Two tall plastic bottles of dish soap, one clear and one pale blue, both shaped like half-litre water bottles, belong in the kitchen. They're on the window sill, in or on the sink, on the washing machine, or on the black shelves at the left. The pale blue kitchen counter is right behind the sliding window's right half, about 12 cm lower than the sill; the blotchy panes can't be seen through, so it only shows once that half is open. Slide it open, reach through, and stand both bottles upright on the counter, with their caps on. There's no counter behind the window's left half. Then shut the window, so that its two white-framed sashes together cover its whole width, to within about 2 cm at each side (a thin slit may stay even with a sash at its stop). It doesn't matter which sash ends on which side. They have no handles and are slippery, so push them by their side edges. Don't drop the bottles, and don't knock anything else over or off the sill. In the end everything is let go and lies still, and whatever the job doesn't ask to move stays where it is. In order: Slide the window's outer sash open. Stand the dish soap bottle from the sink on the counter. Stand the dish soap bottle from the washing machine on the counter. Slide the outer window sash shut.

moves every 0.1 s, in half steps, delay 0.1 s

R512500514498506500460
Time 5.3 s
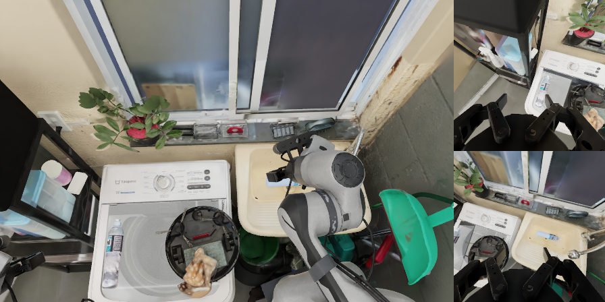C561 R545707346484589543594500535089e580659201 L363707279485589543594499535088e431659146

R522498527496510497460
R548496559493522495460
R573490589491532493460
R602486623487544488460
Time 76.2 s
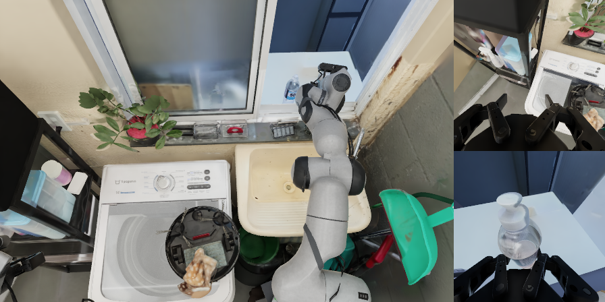C561 R618772490511577562598503480059e578702338 L363707279485589543594499535088e431659146

R494492517506494497490
R494494515506494497490
R494496515505494497490
R494498511505496497490
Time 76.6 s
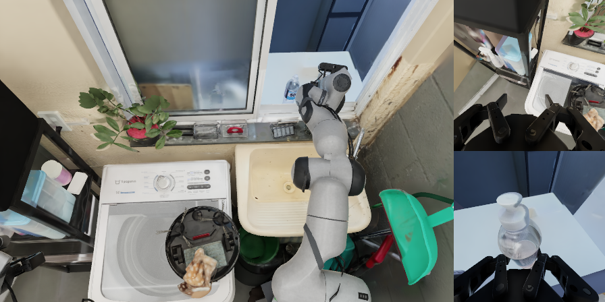C561 R618771491510577563598503481059e578704339 L363707279485589543594499535088e431659146

R497500510
R497500506
hold
hold
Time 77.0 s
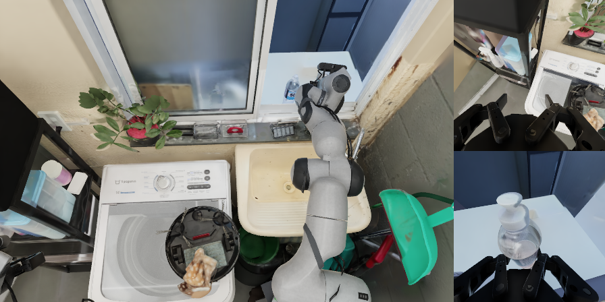C561 R617772492510575565598502482059e578705339 L363707279485589543594499535088e431659146

hold
hold
hold
hold
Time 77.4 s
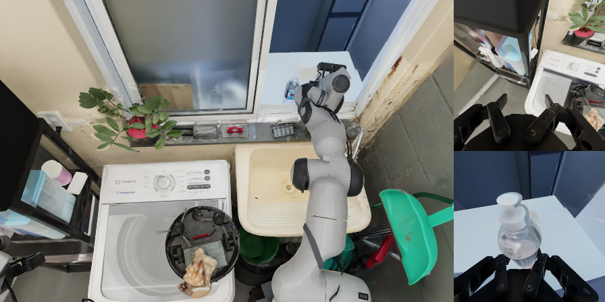C561 R617771492510575565598502482059e578706339 L363707279485589543594499535088e431659146

R503500496
R503500496
R503506496
R501512496
R501518496
R500522498
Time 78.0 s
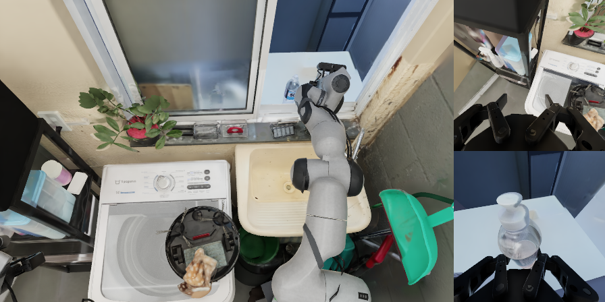C561 R617772492510575565598502482059e578706339 L363707279485589543594499535088e431659146

R500524498
R500522500
R500520500
R500524500
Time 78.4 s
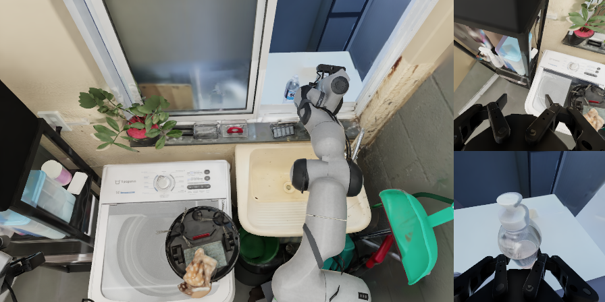C561 R617774492511575565598502482059e578707339 L363707279485589543594499535088e431659146

R500530500
R500536500
R500536498
R501536496
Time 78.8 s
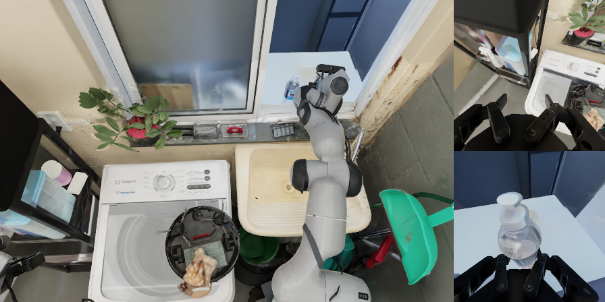C561 R617774493511574566598501482059e578708339 L363707279485589543594499535088e431659146

R501536494
R501536492
R501536492
R501536492
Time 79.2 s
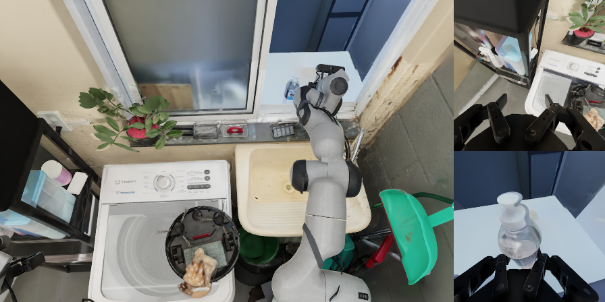C561 R617774493511574566598501482059e578709339 L363707279485589543594499535088e431659146

R501536490
R501536490
R500500500500500500490
hold
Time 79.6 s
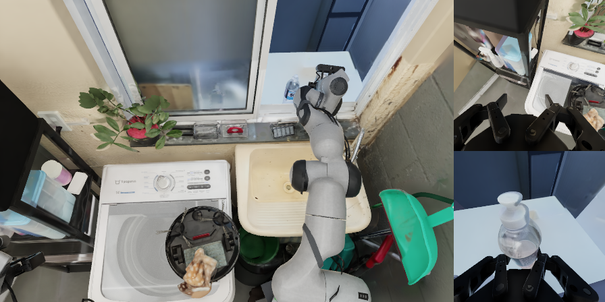C561 R617774493511574566598501482059e578709339 L363707279485589543594499535088e431659146

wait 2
R500502500500500500531
R500502500500500500531
R500502500500500500531
R500498500500500500522
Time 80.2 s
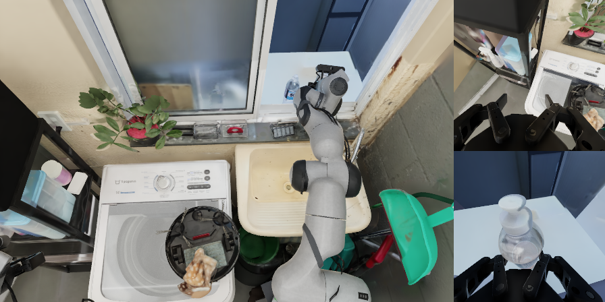C561 R617775493511574566598501482080e578709339 L363707279485589543594499535088e431659146

R500494502500500500514
R500492502500500500505
R500492502
R500496500
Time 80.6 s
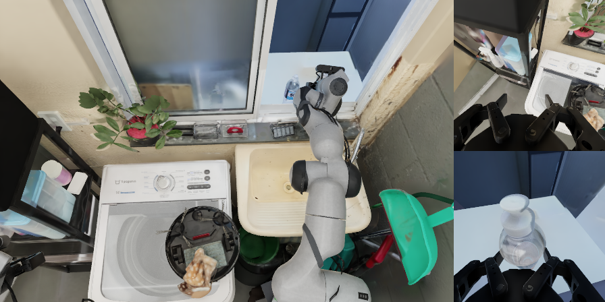C561 R617774493511574567598501482089e578710339 L363707279485589543594499535088e431659146

hold
hold
hold
hold
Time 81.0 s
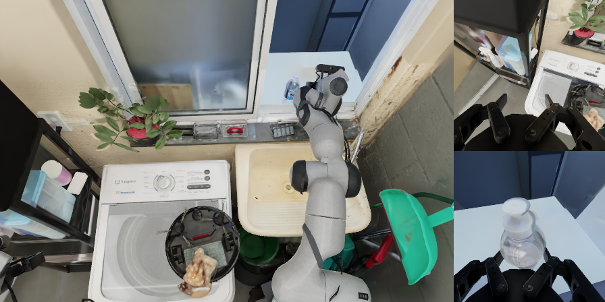C561 R617774493511574567598501482089e578710339 L363707279485589543594499535088e431659146

hold
R498486488
R495470475
R492446456
